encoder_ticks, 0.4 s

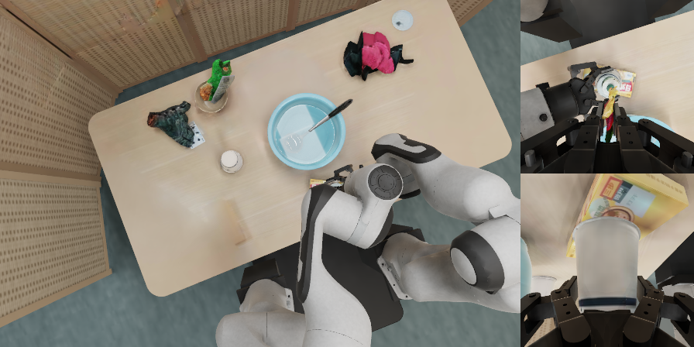R joints -3 5 6 -164 85 125 -32, 280 -79 80, -1 82 -58, -100 -1 0, 63. L joints -18 -19 -31 -141 -12 123 108, 277 -85 269, -2 1 -100, 23 97 0, 10. Camera 325 154 1329, 7 -2 -100, -32 -95 -1
2011,2109,2115,179,3012,3475,1681,63,1841,1831,1697,439,1909,3451,3274,10

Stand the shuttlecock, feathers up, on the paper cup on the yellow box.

2011,2107,2115,177,3012,3475,1681,63,1842,1840,1690,429,1912,3478,3264,0
